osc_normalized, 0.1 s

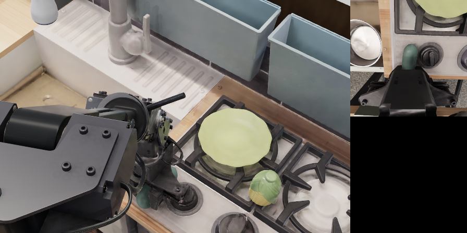R 222 107 19, 2 1 -100, 3 -100 -1, 24. Camera -18 -122 594, 49 38 -79, 61 -79 0

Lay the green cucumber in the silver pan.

[0.008, 0.008, 0.047, 0.003, -0.006, 0.036, 0.61]
